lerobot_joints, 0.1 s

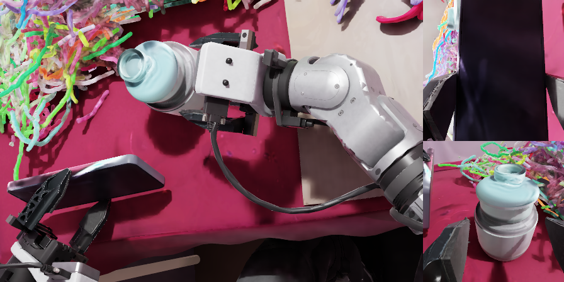R joints -30 -10 32 12 13 6 40, 269 98 87, 23 95 -21, 97 -23 -1, 66. L joints 21 45 36 25 74 -79 28, 163 263 62, 78 -55 -29, -36 -2 -93, 77. Camera 128 -212 721, 10 42 -90, -7 -90 -43
{"right_j1.pos": -29.7, "right_j2.pos": -10.1, "right_j3.pos": 32.0, "right_j4.pos": 11.8, "right_j5.pos": 12.9, "right_j6.pos": 6.0, "right_j7.pos": 39.6, "right_grip.pos": 83, "left_j1.pos": 21.4, "left_j2.pos": 44.8, "left_j3.pos": 36.5, "left_j4.pos": 24.8, "left_j5.pos": 74.4, "left_j6.pos": -79.3, "left_j7.pos": 27.5, "left_grip.pos": 97}

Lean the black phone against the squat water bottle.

{"right_j1.pos": -31.2, "right_j2.pos": -14.9, "right_j3.pos": 31.5, "right_j4.pos": 7.2, "right_j5.pos": 16.9, "right_j6.pos": 14.9, "right_j7.pos": 45.3, "right_grip.pos": 55, "left_j1.pos": 21.3, "left_j2.pos": 41.4, "left_j3.pos": 33.7, "left_j4.pos": 19.5, "left_j5.pos": 64.1, "left_j6.pos": -75.1, "left_j7.pos": 16.5, "left_grip.pos": 75}
